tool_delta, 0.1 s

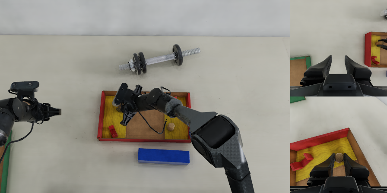R -83 883 365, -61 77 21, 34 1 94, 26. L -333 767 296, 1 94 35, 100 -1 -1, 40. Camera 909, 1 91 42, 100 -1 0

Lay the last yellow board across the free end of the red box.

R506499488500500500516 L500500500
